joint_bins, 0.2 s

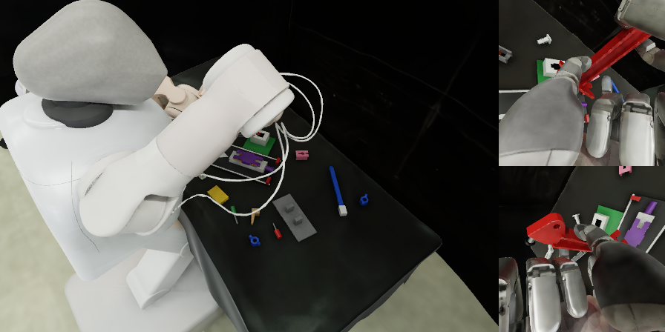R joints 136 -11 -62 104 -131 -22 -19, 496 20 245, 76 12 -64, 1 -98 -18, 20, tips -43 -82 197, -41 -110 196, -22 -78 97, -3 -80 91, 16 -85 80. L joints 59 -47 9 121 132 14 22, 448 28 197, 99 1 -16, -1 -99 -13, 32, tips -45 77 196, -43 117 196, -25 78 97, -3 80 93, 15 86 83. Camera -18 -594 950, 36 49 -79, 80 -61 -1

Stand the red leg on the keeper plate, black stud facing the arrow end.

128 128 128 128 128 128 128 12 128 128 128 128 128 128 128 128 128 128 128 128 128 128 128 127 127 127 130 127 129 129 89 128 128 128 128 128 128 128 128 128 128 128 128 128 128 128
